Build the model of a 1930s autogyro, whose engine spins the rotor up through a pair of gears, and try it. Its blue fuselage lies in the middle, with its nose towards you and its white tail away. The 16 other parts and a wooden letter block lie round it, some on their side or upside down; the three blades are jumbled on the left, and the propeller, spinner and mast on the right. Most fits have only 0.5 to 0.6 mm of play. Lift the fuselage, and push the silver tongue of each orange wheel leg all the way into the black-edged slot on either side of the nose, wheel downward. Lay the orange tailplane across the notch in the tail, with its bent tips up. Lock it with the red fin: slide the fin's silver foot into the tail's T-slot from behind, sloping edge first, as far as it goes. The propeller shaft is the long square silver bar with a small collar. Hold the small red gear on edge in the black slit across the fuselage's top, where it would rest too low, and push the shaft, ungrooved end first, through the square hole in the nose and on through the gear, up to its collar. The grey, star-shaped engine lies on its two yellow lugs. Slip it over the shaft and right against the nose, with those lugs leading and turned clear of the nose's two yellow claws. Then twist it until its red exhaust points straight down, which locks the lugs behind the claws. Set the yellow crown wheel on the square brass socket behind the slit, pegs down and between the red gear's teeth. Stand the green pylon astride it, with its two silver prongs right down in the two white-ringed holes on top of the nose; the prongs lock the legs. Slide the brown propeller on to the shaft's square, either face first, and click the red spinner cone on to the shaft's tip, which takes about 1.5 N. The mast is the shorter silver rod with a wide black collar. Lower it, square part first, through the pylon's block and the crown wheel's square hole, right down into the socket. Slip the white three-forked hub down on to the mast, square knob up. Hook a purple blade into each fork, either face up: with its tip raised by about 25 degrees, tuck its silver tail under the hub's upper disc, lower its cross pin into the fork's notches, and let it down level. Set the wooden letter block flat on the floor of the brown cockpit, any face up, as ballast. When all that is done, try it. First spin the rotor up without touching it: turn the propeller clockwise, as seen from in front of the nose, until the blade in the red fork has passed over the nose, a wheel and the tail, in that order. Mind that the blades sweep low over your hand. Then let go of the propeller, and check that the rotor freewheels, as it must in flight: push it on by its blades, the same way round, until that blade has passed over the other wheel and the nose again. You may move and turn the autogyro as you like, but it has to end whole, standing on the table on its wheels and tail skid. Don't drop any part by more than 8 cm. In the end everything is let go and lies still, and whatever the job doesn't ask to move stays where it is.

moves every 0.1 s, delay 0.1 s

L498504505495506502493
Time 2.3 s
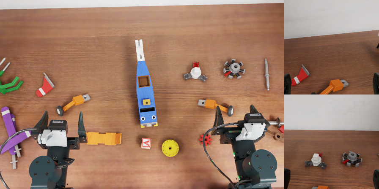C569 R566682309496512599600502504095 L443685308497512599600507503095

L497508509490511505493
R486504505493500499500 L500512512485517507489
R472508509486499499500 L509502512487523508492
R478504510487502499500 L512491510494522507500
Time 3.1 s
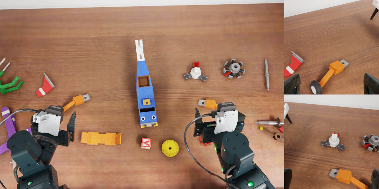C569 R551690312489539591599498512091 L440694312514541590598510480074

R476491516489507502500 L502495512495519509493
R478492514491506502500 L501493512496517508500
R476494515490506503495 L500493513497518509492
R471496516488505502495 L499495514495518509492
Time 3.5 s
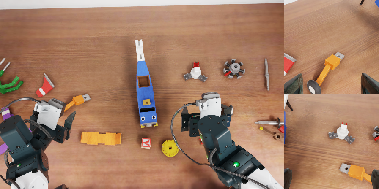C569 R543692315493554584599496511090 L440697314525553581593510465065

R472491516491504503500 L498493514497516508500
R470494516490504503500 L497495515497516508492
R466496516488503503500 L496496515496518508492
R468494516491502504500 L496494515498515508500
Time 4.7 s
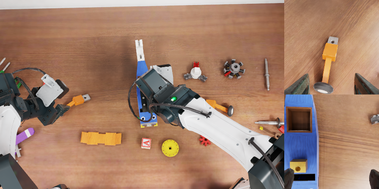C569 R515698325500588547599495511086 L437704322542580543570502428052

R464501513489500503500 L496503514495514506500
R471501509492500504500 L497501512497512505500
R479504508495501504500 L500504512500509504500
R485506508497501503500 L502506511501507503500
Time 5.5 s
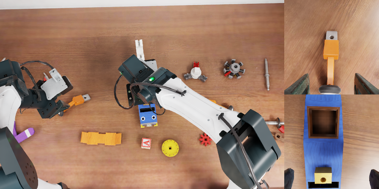C569 R505704329499595531599497512086 L437709324542586528559498419052

R490504511 L504505512502504501500
R490504511501501502500 L503504512502504501500
R491502510 L502502510502503500500
R492499509 L501499509502502500500
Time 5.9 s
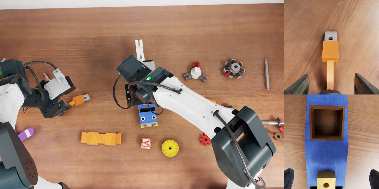C569 R504706329499595530599497512086 L438712325542587527557497418052

R492497509 L501497510503502501500
R493497509502501502500 L501497510503502500500
R493497508 L501497509503502500500
R494498508 L501498507
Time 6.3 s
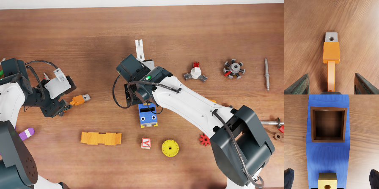C569 R503706330499595530599497512086 L437711326541587527557499418052

R495499506 L501499504
R497499504 L501499503
R498499502 L501499502
L502499501
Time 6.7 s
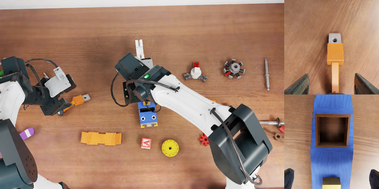C569 R502706331498595531599498511086 L437711327542587527556500417052

hold
hold
hold
hold
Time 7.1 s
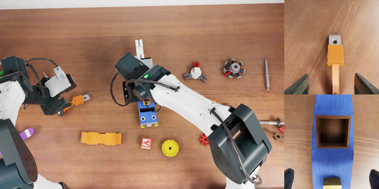C569 R502705331498595531599499511086 L438711327542586528556500417052

hold
R500509503
R500518506501500501500
R502526506 L505508501
R508532502 L509516503
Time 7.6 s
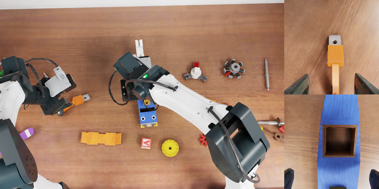C569 R500707334495594535599502511086 L438711328542586529555501417052

R511527497497500497500 L509517498497500499500
R510522496497499497500 L511522491493499498500
R508516496497499498500 L510522491494498498500
R508516497497499498500 L511523492494498499500
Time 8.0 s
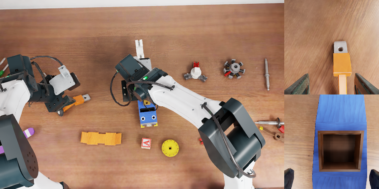C569 R500712336495593535599502510086 L440714331542586530553504415052

R509515496497499497500 L508518490494498499500
R509516496497499497500 L506516490494498499500
R508517496497499497500 L504516491495497499500
R509518496497498497500 L505517491495497499500
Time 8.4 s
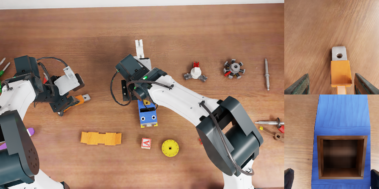C569 R499715337494593535600502510086 L443718332543585530553503415052

R509516495497498497500 L505517490494497499500
R509513494497499497500 L505516490494498499500
R509510494497499497500 L505517491495498499500
R508510494497499497500 L504515490495498500500
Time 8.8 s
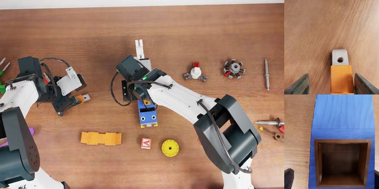C569 R500716337495593535599502510086 L444720333543585530553503415052

R508509494497499497500 L503512489494498500500
R508509494498499497500 L502510489495497500500
R508508494498499498500 L500510489495497500500
R505505496 L500509489495497500500
